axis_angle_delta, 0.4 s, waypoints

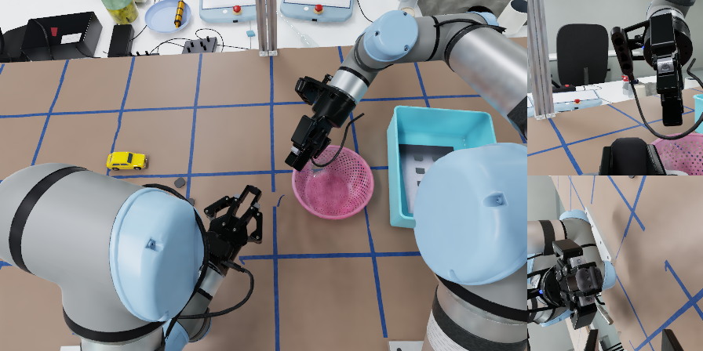R 477 -54 196, -70 59 -41, 18 -41 -90, 47. L 411 40 189, 87 -49 -7, -49 -87 0, 25. Camera 167 -10 806, 42 4 -91, -2 -100 -5

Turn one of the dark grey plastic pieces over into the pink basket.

right position: 0.1 1.2 -0.6; rotation: 0.77 0.46 0.44 23.5; gripper: 4.7
left position: 0.4 -2.4 -0.1; rotation: -0.42 -0.90 -0.10 3.6; gripper: 0.0
